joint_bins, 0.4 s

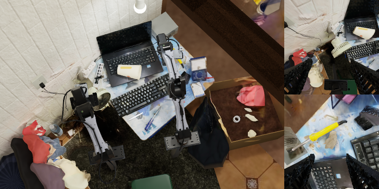R joints 2 142 136 -75 16 99, 516 -254 477, 15 -26 -95, -97 12 -19, 77. L joints 13 72 95 -80 6 10, 269 275 710, 53 2 -85, 1 -100 -2, 93. Camera -355 84 2518, 31 -6 -95, -19 -98 0

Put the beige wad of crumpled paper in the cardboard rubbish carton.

127 136 141 123 128 129 209 128 128 128 128 128 128 255
